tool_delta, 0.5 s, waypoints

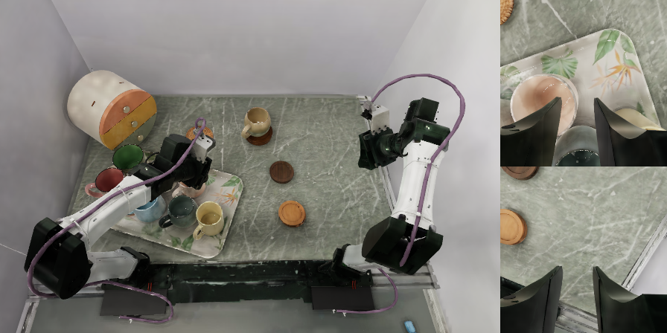R 363 711 460, -27 82 50, 89 1 47, 32. L -124 813 458, 44 68 58, 80 -1 -59, 34. Camera 958, 3 86 51, 100 -4 0

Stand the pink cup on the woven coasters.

R500500500500500500499 L464496536501500499499
